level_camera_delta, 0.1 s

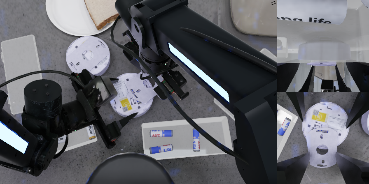R 27 657 240, 0 100 -1, -61 1 79, 54. L -35 672 201, 79 43 44, -49 0 87, 82. Camera 719, 0 95 30, 100 0 0

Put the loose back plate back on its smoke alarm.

R481498490501501500489 L495512497495497503499
